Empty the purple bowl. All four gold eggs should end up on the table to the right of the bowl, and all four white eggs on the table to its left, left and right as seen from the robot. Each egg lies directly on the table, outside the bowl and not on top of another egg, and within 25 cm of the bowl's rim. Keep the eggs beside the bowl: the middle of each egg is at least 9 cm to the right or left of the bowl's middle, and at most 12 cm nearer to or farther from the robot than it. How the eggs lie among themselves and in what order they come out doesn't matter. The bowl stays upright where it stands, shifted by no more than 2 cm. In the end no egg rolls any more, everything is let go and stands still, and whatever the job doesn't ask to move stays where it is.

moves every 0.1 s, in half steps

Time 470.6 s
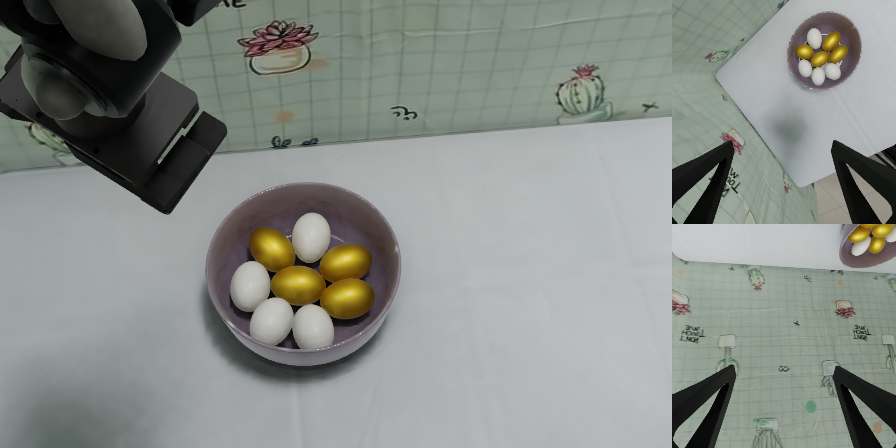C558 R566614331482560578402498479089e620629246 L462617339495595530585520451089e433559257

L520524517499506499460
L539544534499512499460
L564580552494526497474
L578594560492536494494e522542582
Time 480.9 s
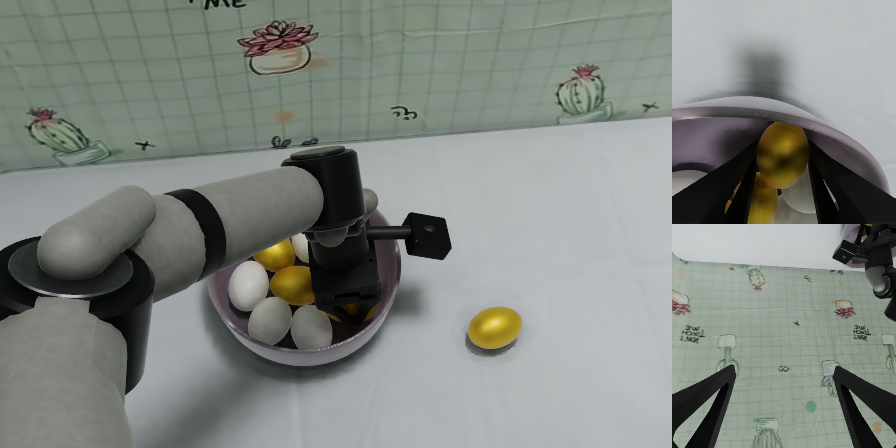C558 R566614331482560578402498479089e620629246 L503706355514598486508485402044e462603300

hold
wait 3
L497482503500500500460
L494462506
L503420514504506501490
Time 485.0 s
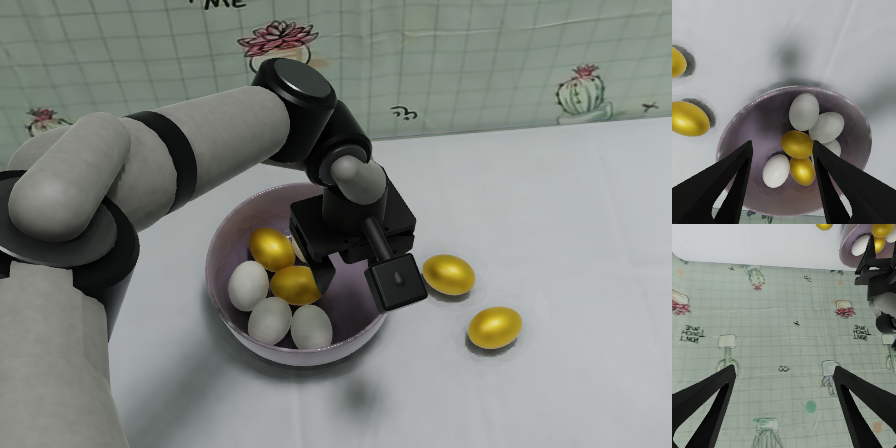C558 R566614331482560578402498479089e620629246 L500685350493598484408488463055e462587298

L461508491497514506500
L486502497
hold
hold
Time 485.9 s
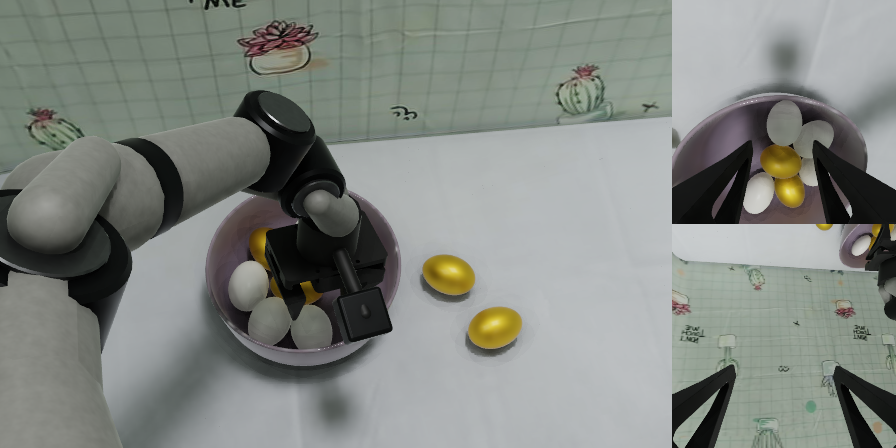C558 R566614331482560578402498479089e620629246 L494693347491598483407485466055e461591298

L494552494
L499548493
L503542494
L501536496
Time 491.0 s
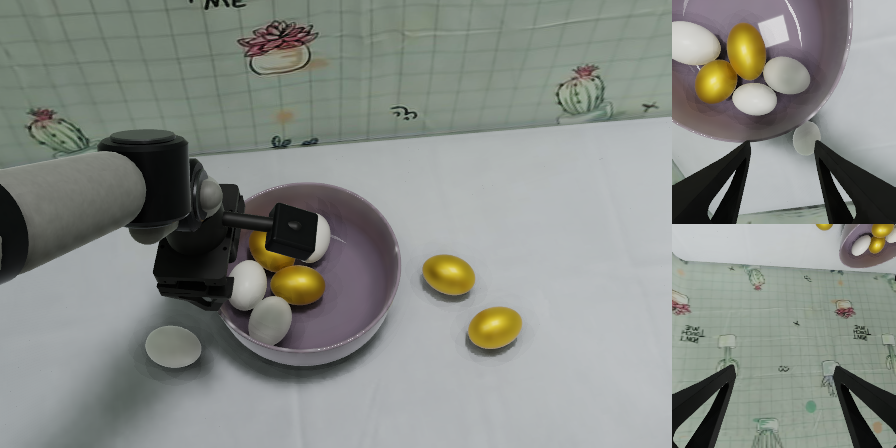C558 R566614331482560578402498479089e620629246 L468687352505600499493500400058e444580285

L621496547498506510500
L589502536498502507500
L568508523499502504500
L534510506
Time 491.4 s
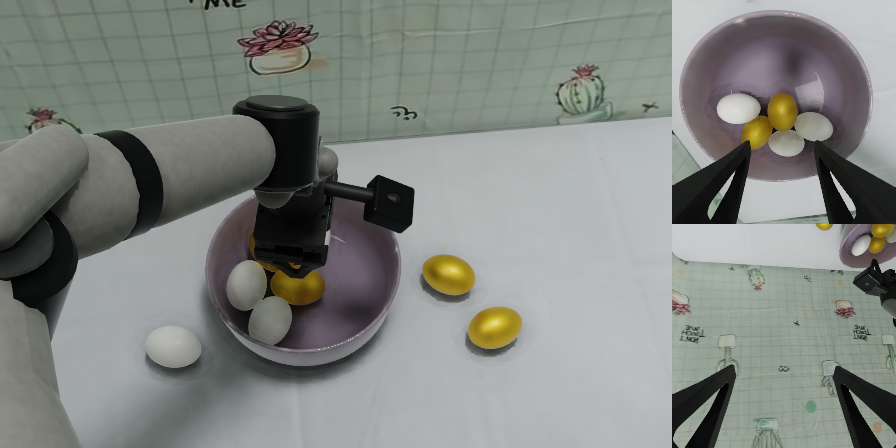C558 R566614331482560578402498479089e620629246 L490686360501600500488501401058e456584295

L506504500
L493500498
L493500498
L493500498
L494500500
L494500500
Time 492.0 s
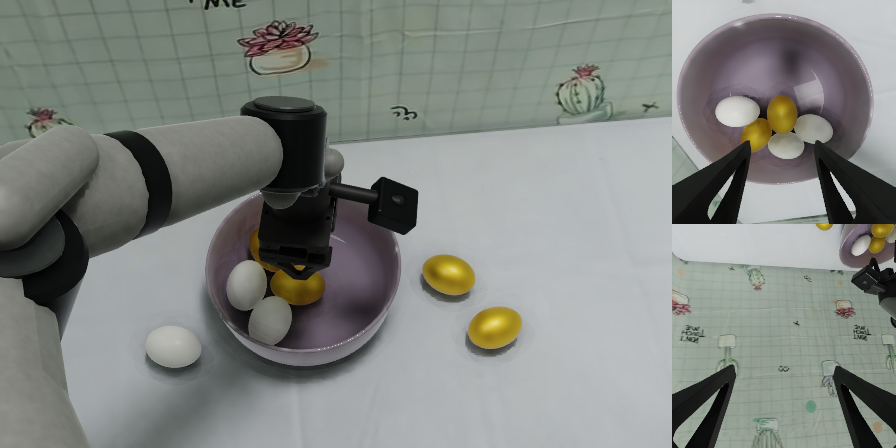C558 R566614331482560578402498479089e620629246 L490686360500600500489500401058e457585295

hold
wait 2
L500524503500498500494
L501548504500496500494
L503560503
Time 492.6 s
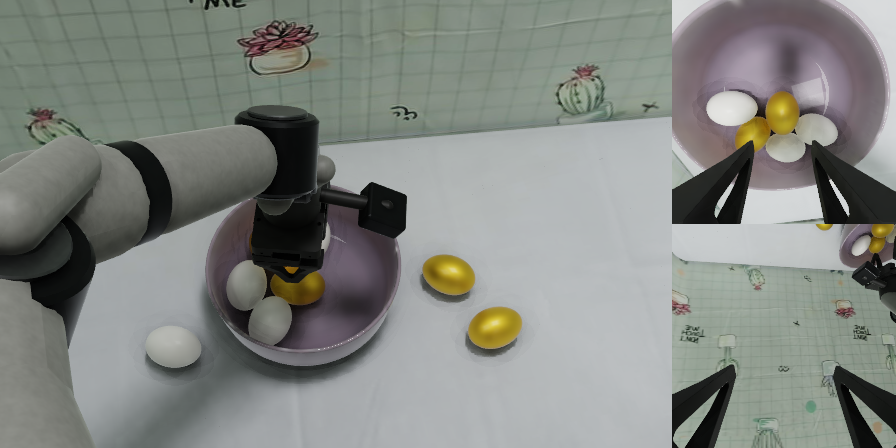C558 R566614331482560578402498479089e620629246 L488692361500600499492499400052e457588297

L514558500501500499500
L510548502
L504544501
L504538501
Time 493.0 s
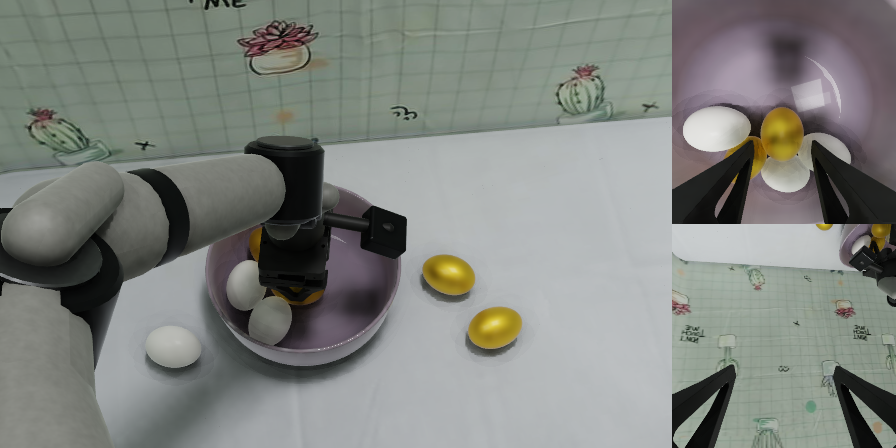C558 R566614331482560578402498479089e620629246 L488701360499600499493499400052e459595298

L507532502
L508524503
L508518503
L507510504501502499483
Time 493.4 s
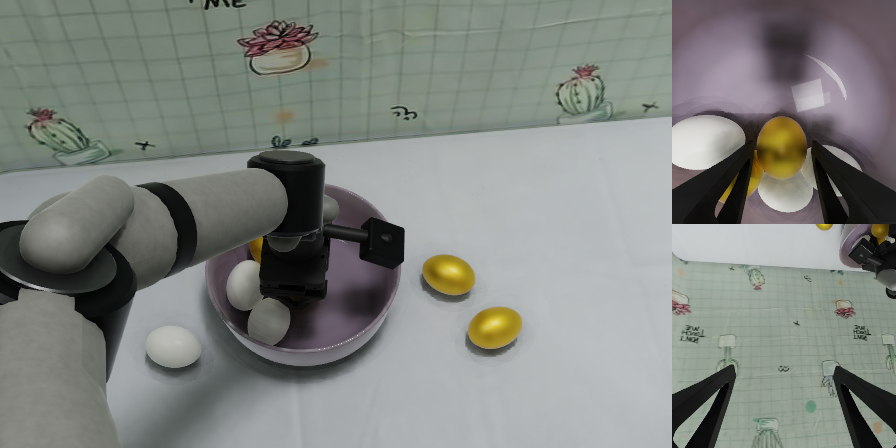C558 R566614331482560578402498479089e620629246 L488706360499600499493499400048e460599299

L508504503501502499483
L508500503501502499492
L507500502501502499493
L507500502501502499493
L508500503
L507500502
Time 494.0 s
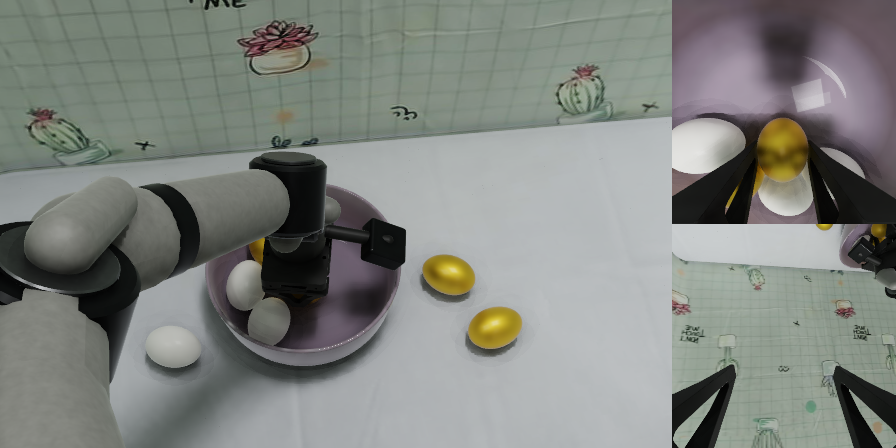C558 R566614331482560578402498479089e620629246 L489706361499600499493499400044e460599299

L504500501
hold
hold
L500482500501500499460
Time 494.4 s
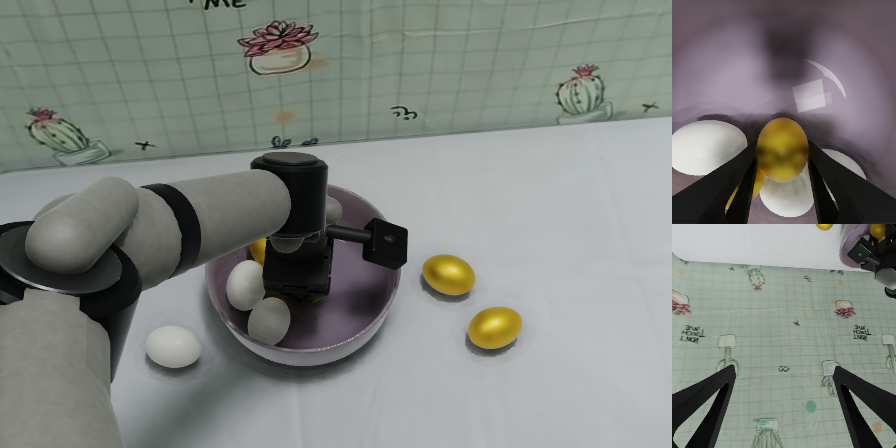C558 R566614331482560578402498479089e620629246 L489706361500600499493499400044e460598299

L500464500
L503428500
L500400503
L516382496
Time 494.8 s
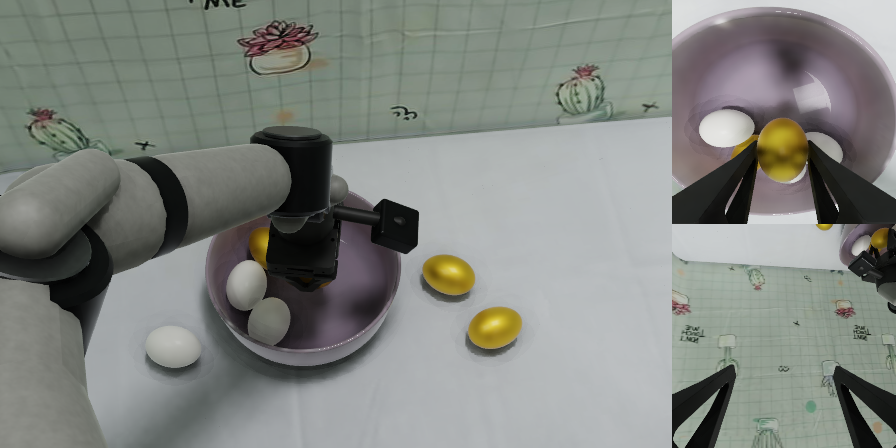C558 R566614331482560578402498479089e620629246 L492693359501600500491500400043e459589297

L528378486
L568398473499496501490
L590422463
L605480450
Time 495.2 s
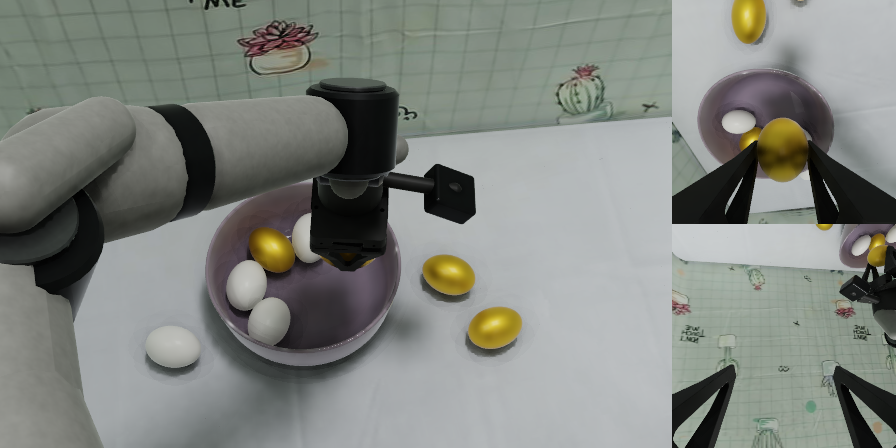C558 R566614331482560578402498479089e620629246 L505676354500600499494499400043e462579295

L611526448
L592568457500498500490
L577594459
L550598474
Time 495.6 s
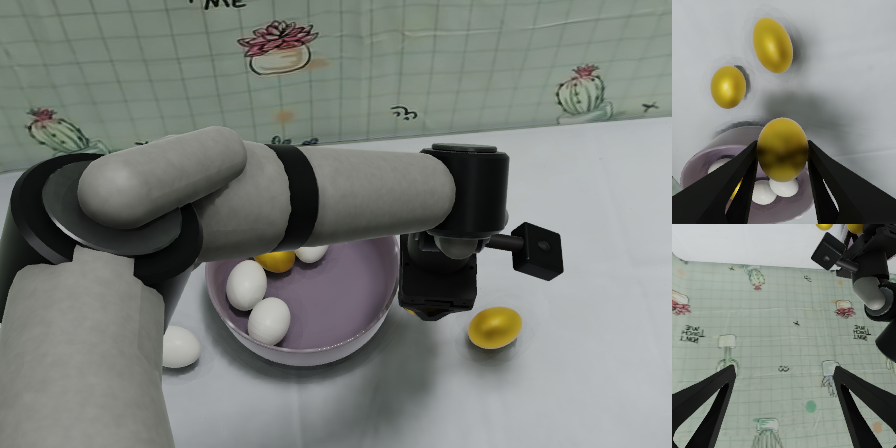C558 R566614331482560578402498479089e620629246 L523689346501600500494500400043e470588301

L526592483
L510576493
L506562494
L506542497
